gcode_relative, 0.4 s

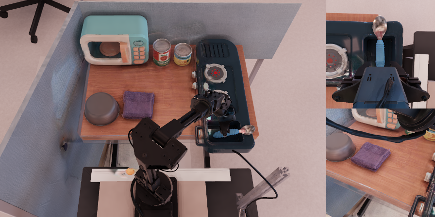R 185 -210 102, 1 -32 -95, -100 -3 0, 33. Camera -199 -7 891, 49 -2 -87, -1 -100 2

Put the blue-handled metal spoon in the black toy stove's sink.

G91 G1 X-0.5 Y-0.1 Z-1.6 A-0.1 B0.1 C0.0 S32.5
